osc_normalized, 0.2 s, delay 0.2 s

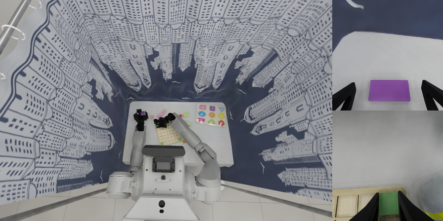R 465 90 23, -20 65 -73, 97 23 -6, 24. L 592 255 43, 85 15 -51, 18 -98 0, 84. Camera 77 -16 1393, 37 2 -93, 3 -100 -1

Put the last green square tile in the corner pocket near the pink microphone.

[0.014, 0.009, -0.022, 0.000, 0.000, 0.000, 0.55, 0.000, 0.000, 0.000, 0.000, 0.000, 0.000, -0.90]
